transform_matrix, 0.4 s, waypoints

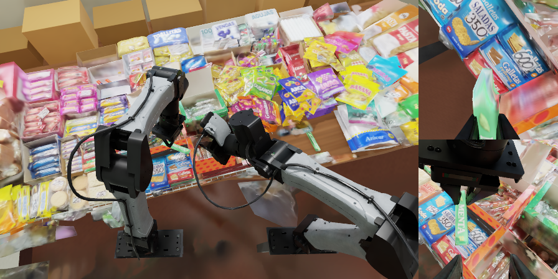R 267 53 300, 44 71 -54, 86 -51 4, 36. L 297 172 229, -25 13 -96, 87 -40 -28, 16. Camera -44 38 922, 45 1 -89, -2 -100 -2
right matrix: 0.250 0.862 0.441 0.267 0.485 -0.506 0.713 0.053 0.838 0.036 -0.545 0.300; gripper: 0.036
left matrix: 0.416 0.874 -0.249 0.297 0.909 -0.396 0.128 0.172 0.013 -0.280 -0.960 0.229; gripper: 0.016

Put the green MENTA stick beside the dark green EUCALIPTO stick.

right matrix: 0.304 0.855 0.420 0.275 0.525 -0.518 0.675 0.057 0.795 0.016 -0.607 0.271
left matrix: 0.522 0.831 -0.194 0.307 0.853 -0.511 0.107 0.106 -0.010 -0.222 -0.975 0.239; gripper: 0.000
